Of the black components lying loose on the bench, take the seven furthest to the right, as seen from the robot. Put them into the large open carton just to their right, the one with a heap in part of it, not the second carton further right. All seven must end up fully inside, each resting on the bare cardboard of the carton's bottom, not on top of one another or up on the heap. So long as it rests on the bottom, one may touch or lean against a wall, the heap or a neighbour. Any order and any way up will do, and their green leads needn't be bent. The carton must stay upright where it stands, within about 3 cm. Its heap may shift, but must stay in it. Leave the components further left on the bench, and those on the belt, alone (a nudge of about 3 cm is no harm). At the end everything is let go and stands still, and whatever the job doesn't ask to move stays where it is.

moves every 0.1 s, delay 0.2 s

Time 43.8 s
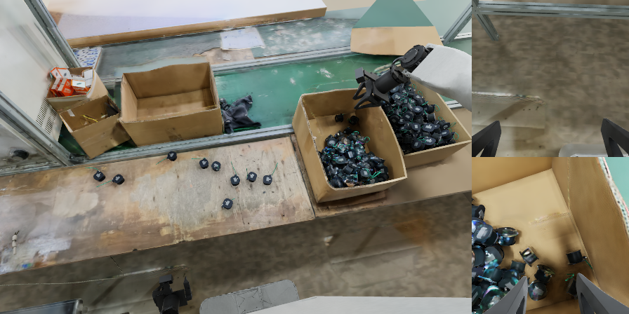C559 R605658402455589510518498598042e645577295 L435764262485572568597500522089e472642161 E488558

R503498500e501495500
hold
R499493503
R499490506
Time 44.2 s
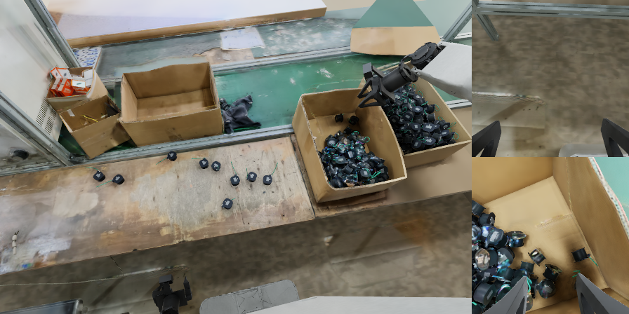C559 R607656400452587509522502598042e648575293 L435764262485572568597500522089e472642161 E488558

R500498501
R502502498
R501501499
hold
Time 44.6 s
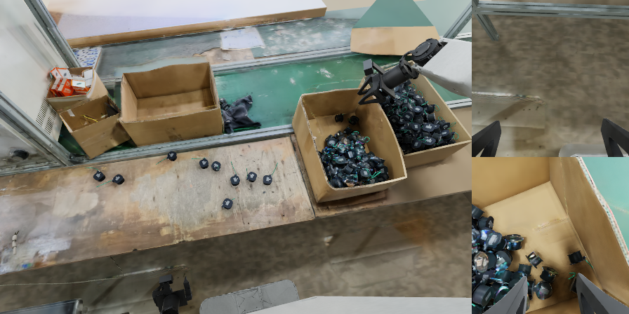C559 R606653402451587510521501598042e647575293 L435764262485572568597500522089e472642161 E488558

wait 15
R500498508501506501495
R501498516502513503495
R501502517502517504500
R502508512501517503500
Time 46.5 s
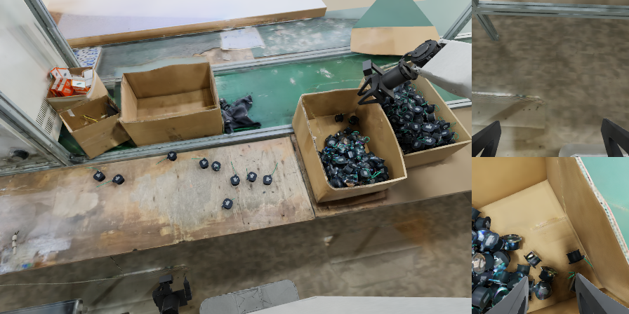C559 R606653404452586514527500596039e647575293 L435764262485572568597500522089e472642161 E488558

R502513506501517503500
R501514503502517503500
R500515500501516503500
R503514500501516503500
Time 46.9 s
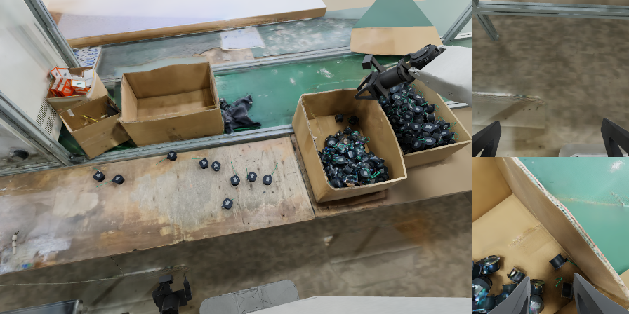C559 R606655411453583530550498586037e647578292 L435764262485572568597500522089e472642161 E488558

R504513501502517502500
R503514500502517502500
R501515499502516502500
R501515499502516502500
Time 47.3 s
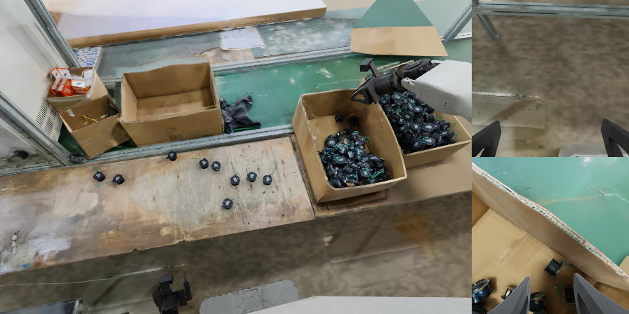C559 R607660413459579545570497571037e649581288 L435764262485572568597500522089e472642161 E488558

R500514499503516502500
R500515499503516501500
R499516499502515501500
R497516500502515502500
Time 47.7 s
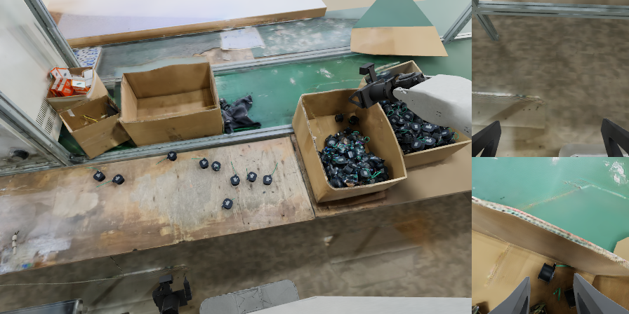C559 R608664415470576558586495551037e650585285 L435764262485572568597500522089e472642161 E488558

R496516501503516501500
R496517501503515501500
R495513499502508501500e495505502
R496511499501504501500e496501503
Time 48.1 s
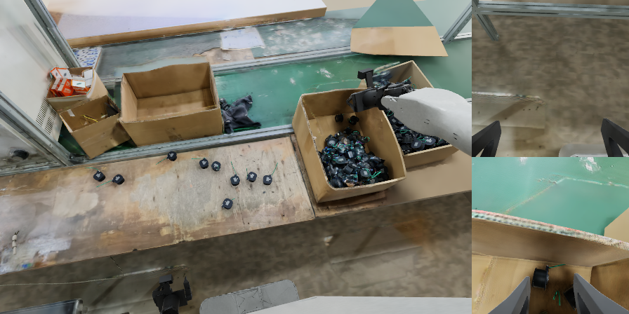C559 R609669417485573567596493529037e648590283 L435764262485572568597500522089e472642161 E488558

R501503503501504500500
R503498508502505500500
R501502505501504500500
R500505502501503501500
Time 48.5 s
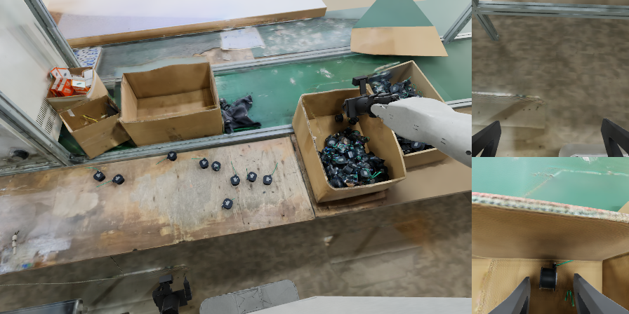C559 R607675416489572568597494522037e646593284 L435764262485572568597500522089e472642161 E488558

R497506502501503501500
R500506500
R500503500
hold
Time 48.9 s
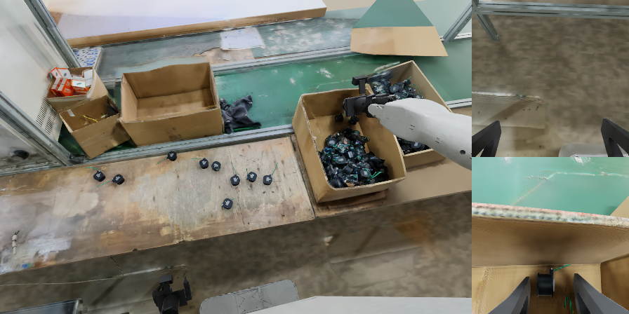C559 R608676417492571570598493518037e644594284 L435764262485572568597500522089e472642161 E488558

R502498501
R502498500
R502498500
R500498500
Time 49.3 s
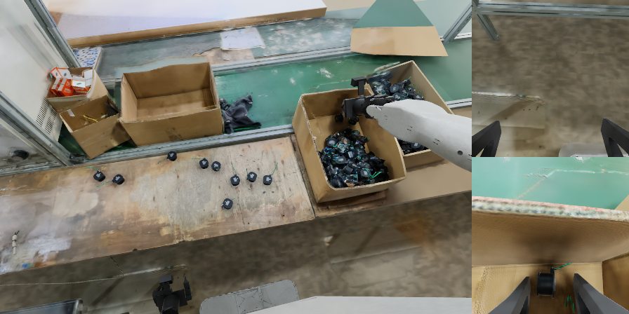C559 R607677417492571570598494517037e643595285 L435764262485572568597500522089e472642161 E488558

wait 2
R499508501
R498517503
R497526502
R494532499
R494530498
R497525499
